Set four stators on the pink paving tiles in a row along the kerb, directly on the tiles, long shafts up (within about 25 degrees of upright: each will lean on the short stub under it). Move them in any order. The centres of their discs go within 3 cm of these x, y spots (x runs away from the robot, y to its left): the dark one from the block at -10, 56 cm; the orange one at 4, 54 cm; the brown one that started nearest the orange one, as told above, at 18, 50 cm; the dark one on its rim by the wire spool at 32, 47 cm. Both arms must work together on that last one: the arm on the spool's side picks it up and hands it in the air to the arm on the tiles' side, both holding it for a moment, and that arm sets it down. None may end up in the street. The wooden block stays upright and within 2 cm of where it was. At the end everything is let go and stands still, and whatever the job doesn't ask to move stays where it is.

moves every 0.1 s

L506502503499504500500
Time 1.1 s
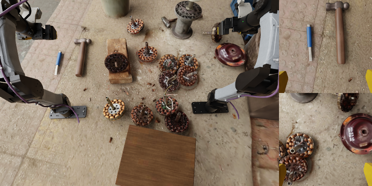C566 R607640395498591542600502502093 L391636384499591541600500503093

L513503506498509500500
L529508513497520500494
L542511517495528500494
L554512518495536499492
L560511517495539498495
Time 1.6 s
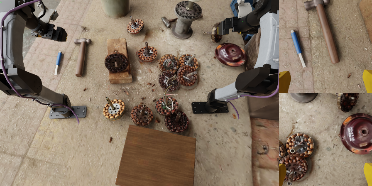C566 R607640395498591542600502502093 L403642388508594532597500474085

L564508512497541497493
L567507507497542497500
L569508500497542496493
L570508496496542496495
L570510489496542495493
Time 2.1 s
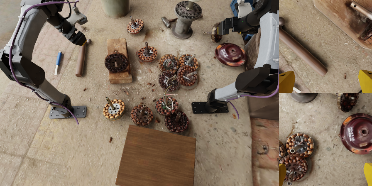C566 R607640395498591542600502502093 L429649390522596518570497429074

L570510485495542495495
L565510480495540495494
L561509478495537494500
L551512477495530495500
L544515478495524495500
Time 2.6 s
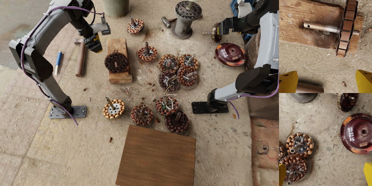C566 R607640395498591542600502502093 L451655384529596501530492405068

L531515484496516495500
L522517489496510496500
L513513495497505496500
L510506498498503496500
L509502498498502496500
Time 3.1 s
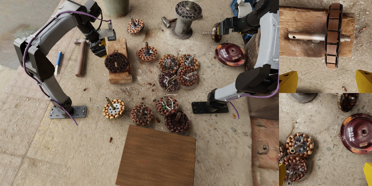C566 R607640395498591542600502502093 L455660381530595497521490403068

L508500497498502497500
L507501496497502497500
L507501496497502497500
L506501496497502497500
L506501496497502497500
L506501496497502497500
L506501496497502497500
L506501496497502497500
L506501497497502498500
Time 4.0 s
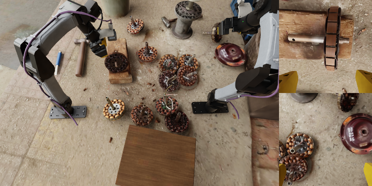C566 R607640395498591542600502502093 L456660380531595496520489403068

L504501497
L503501498
L501499499
L501498499
L500498499
L500498499
L500498499
L500498499
L500498499
L500498499
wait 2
L501498500
L505505499500500499495
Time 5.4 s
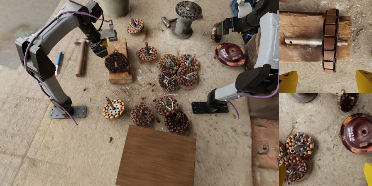C566 R607640395498591542600502502093 L457660380532595494519487403067

L509512499500500499495
L514522497500500500493
L517528498500499500495
L516526500501498500495
L514522503502497499500
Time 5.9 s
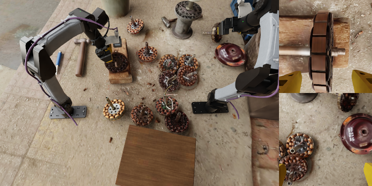C566 R607640395498591542600502502093 L462668377532594491515486402058

L510517505502496500500
L507514506501496500500
L504509506501496500460
L501508505501497501460
L500507503500497501462
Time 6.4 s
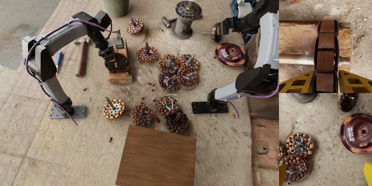C566 R607640395498591542600502502093 L465671377533594492516486402025

L499506503501498502476
L499506503501498502476
L499506504501498502476
L504499506503498498490
L509492507505499494490
L517474510508500488490
L525458513512501481490
L523450513511501482490
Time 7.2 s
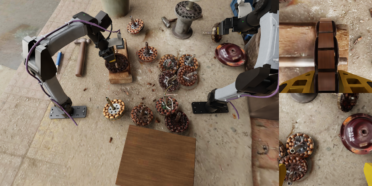C566 R607640395498591542600502502093 L466670377535593490515484402023

L521443514511500484478
L519443513511500485478
L517445511511500485478
L514452506509500486490
L512457503508500487490
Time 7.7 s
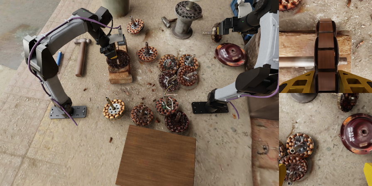C566 R607640395498591542600502502093 L468667379536593492515486402023

L512458503508500487490
L513457505509500486490
L514457506509500486490
L514457506509500486490
L512448506511500485490
L509440507512499484490
L502419506517499482490
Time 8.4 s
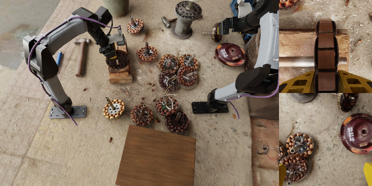C566 R607640395498591542600502502093 L467665379536593492515485402023

L496400504521499480490
L476389504528494483490
L456383503533489486490
L437405506535481494490
L426429510534476501490
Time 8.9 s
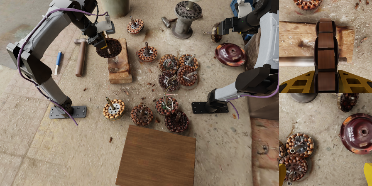C566 R607640395498591542600502502093 L455647381536593512526502403023

L424458515532472507490
L424481521528469512490
L425490528528467514490
L425485535533465515490
L423475538539465516490
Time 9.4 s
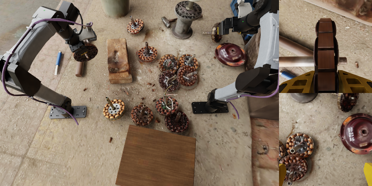C566 R607640395498591542600502502093 L427659380503597522550518415023

L421467538543464517490
L417463533543463520490
L413463529542462523490
L411463522540461526490
L408461517539461529490
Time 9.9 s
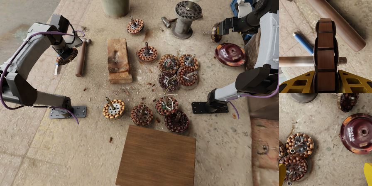C566 R607640395498591542600502502093 L402670381470591530567542438023

L408457510539460532490
L407453505539459536490
L408448497538459539490
L408445490536458542490
L411441480534457545490
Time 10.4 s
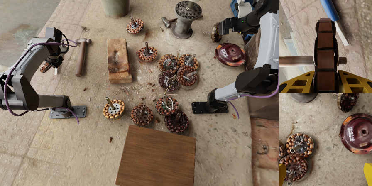C566 R607640395498591542600502502093 L379679376439577520568563464023

L414439472532456548490
L420436463529456551490
L424434456527456554490
L432431449523456556490
L439428443520455558490
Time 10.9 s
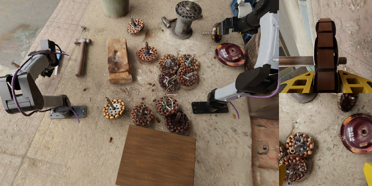C566 R607640395498591542600502502093 L358685363417556497556582486023

L449441446518458555490
L456456449517461553490
L465469459516468546490
L474474470514474539490
L479464483516480535490
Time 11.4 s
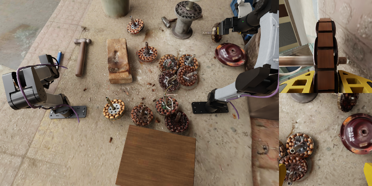C566 R607640395498591542600502502093 L349698349411541479543590496023

L480454490518481535490
L482445492517482535490
L483443491515482533490
L485442488512482532490
L486442487511481531490
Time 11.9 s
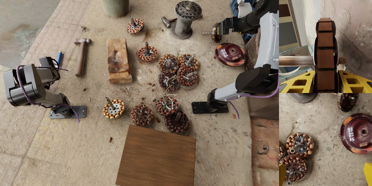C566 R607640395498591542600502502093 L347699351410539481540592501023

L486442486511481531490
L486442486511480531490
L486442486511480531490
L486443485511480530490
L486442485511480531490
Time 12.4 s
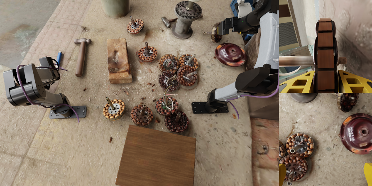C566 R607640395498591542600502502093 L347700351410539481540592500023

L486442485511480531490
L485448487513481530490
L483455489514481529490
L483463491513483526490
L483469492513485523490
L488475494510489517490
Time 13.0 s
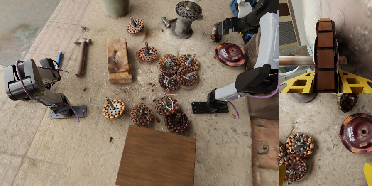C566 R607640395498591542600502502093 L346703351410539481539592502023

L492484494506494510490
L496492493503496505490
L499499493501498500490
L499499493502498500529
L499498493502498501529
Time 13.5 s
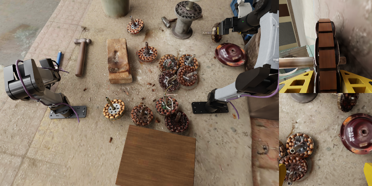C566 R607640395498591542600502502093 L346704351410540482541591502038

L499497492501497502524
L498494491501496503500
L498493490501496504500
L498493490501496504500
L506488492501496505500
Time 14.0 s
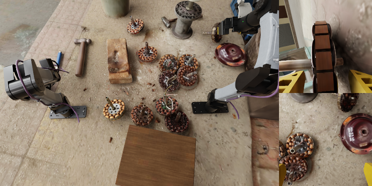C566 R607640395498591542600502502093 L347704351411542483542591502050

L515482493501495506500
L530467501501496507500
L540450508503496509500
L545440512506496504500
L546439507507496497500
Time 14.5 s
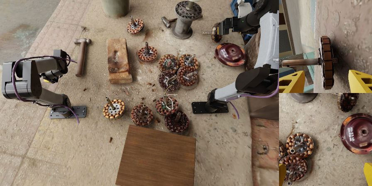C566 R607640395498591542600502502093 L362694363412546493546589506050

L552459492508498488500
L557479482511500480500
L560499468510500474500
L560503467510499469500
L563503468508497466500
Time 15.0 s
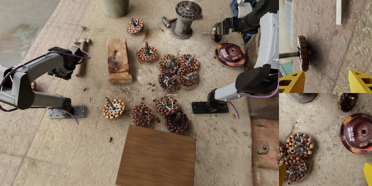C566 R607640395498591542600502502093 L389688362432573509573568510050

L566501469505496464500
L569497465499495463500
L570494462494494463500
L570487457489494464500
L571482455485494466500
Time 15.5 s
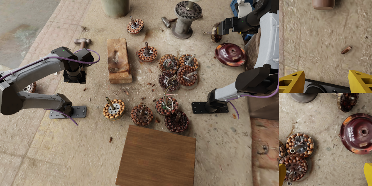C566 R607640395498591542600502502093 L420686352475597507597525504050

L570475452481495468500
L569470451477496470500
L567467452474497474500
L565465453473499477500
L557472457475500481500
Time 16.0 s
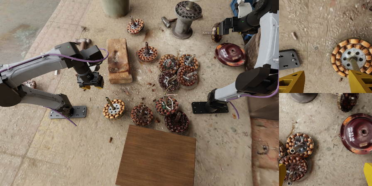C566 R607640395498591542600502502093 L449674336513597480599486498050

L549478460478500484500
L532493470484498490500
L524501481491497493500
L515502492496496495500
L507503497499496497500
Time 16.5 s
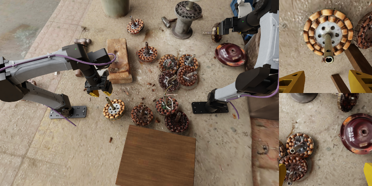C566 R607640395498591542600502502093 L459671326522590463597476499050

L502504500499496500500
L500504501500497501500
L499504501
L499503501
L498503501
L498503501
L498503501
L498503501
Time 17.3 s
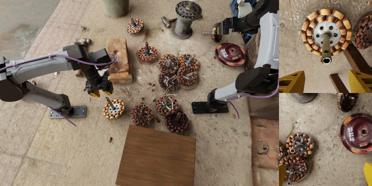C566 R607640395498591542600502502093 L460671326523590462597475500050

L498503501
L498503501
L498502501
hold
hold
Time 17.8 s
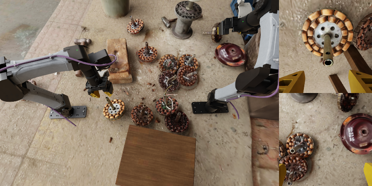C566 R607640395498591542600502502093 L460672326523590462597476502050

hold
hold
hold
hold
hold
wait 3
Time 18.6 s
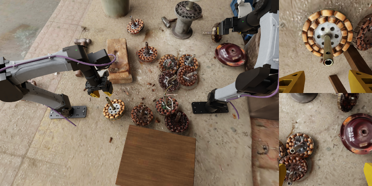C566 R607640395498591542600502502093 L459672326523590463597476502050

hold
hold
L503507498
L505513496501500500500
L509524494502499500500
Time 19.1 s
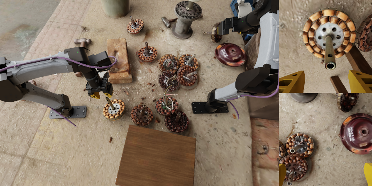C566 R607640395498591542600502502093 L459675325522590463597477501050

L513530494503498499500
L515530496503497498500
L517527498504497497500
L517521500503497496495
L516519501503497497495
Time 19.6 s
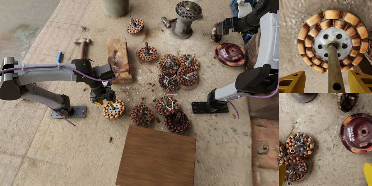C566 R607640395498591542600502502093 L462686321522591466597477501047

L513515502502497498500
L511512502502497499500
L508509502501498500460
L506507502500498501460
L504506502500499501476
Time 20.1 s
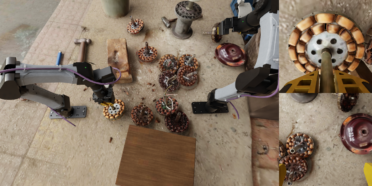C566 R607640395498591542600502502093 L464688321525591468596474501015

L502507502500499502486
L502507502500499502486
L502507502500499502486
L510500501499500498490
L518494499497500493490
L528475497496501486490
L537457495495502479490
L536447495495502479490
L535437495496503478490
L534438495496503478490
L532444494496503479490
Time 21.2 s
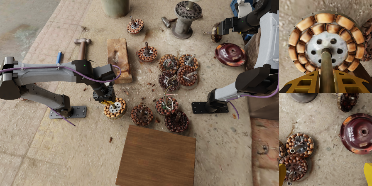C566 R607640395498591542600502502093 L466684322528591468596471502015

L528453493495503480490
L526456492495504481490
L526456492495504481490
L527456493495504481490
L528456493495504480490
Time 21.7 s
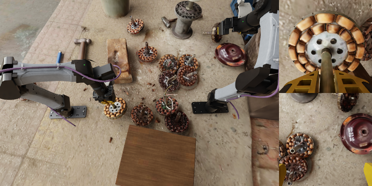C566 R607640395498591542600502502093 L466683322527591468596472502015

L528455493495504480490
L529455493495504480490
L529455493495504480490
L526447494495504480490
L523439495495504481490
L512422501496504481490
L502409508497504481490
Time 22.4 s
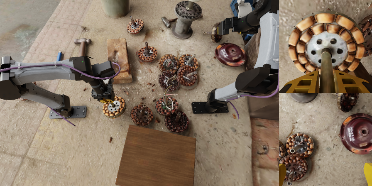C566 R607640395498591542600502502093 L465677323526591468596473503015

L485409526501503478490
L469415537505504477490
L455431544511505477490
L449443545516507478490
L450451543520510480490
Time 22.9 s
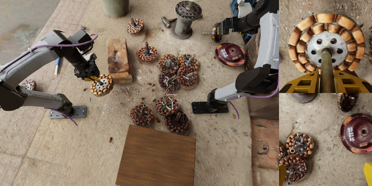C566 R607640395498591542600502502093 L446662346535592481594466511015

L454452543523512481490
L458450544526514483490
L460451548528514484490
L459456549527514487490
L457462551525514490490
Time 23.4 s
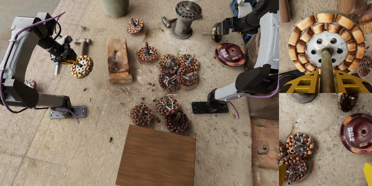C566 R607640395498591542600502502093 L419656366536593500593464506015

L453465549524513492490
L450466547525512493490
L446469542524511495490
L443472539524510496490
L441476534522509497490
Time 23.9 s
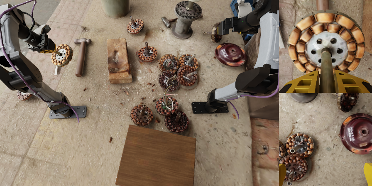C566 R607640395498591542600502502093 L389657382531595510595469501015

L438479531522508497490
L436483526522508498490
L433485523522507500490
L433490518521507500490
L433494515521506501490
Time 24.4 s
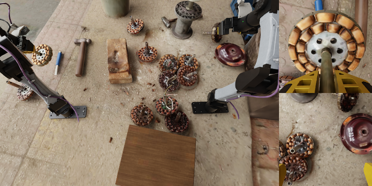C566 R607640395498591542600502502093 L357665386529595514596471499015

L447505510518506499490
L460514506516505498490
L483515504513505495490
L499515504511504492490
L509508504510504491490
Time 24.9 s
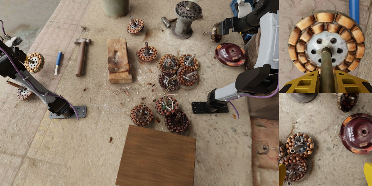C566 R607640395498591542600502502093 L341680383528595514596472496015

L512501506510502490490
L510489508512501492490
L508481510512500494490
L507477510512500494490
L509476510512500493490
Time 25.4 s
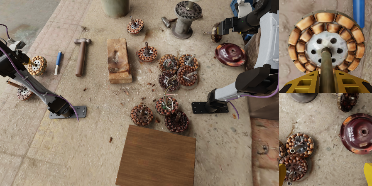C566 R607640395498591542600502502093 L341685383529595513596471494015

L510476508511499492490
L511476508511499492490
L511476508511499492490
L511476508511499492490
L508481509512499493490
L506487509513499493490
L502496507511499494490
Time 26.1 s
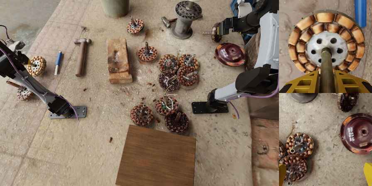C566 R607640395498591542600502502093 L340686382529595514596472494015

L501504506509500495490
L500507502504501496490
L499511497499501497490
L499509498499501497531
L499508498499501497531
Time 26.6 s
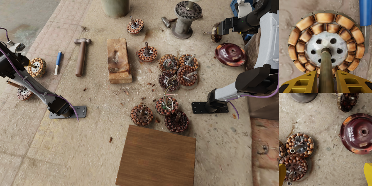C566 R607640395498591542600502502093 L339688381529595514596472494032

L500508498499501497524
L500509498499501497500
L500508498499501497500
L500509498499501497500
L496498497500501498500
L493487495
L491462490502500500500
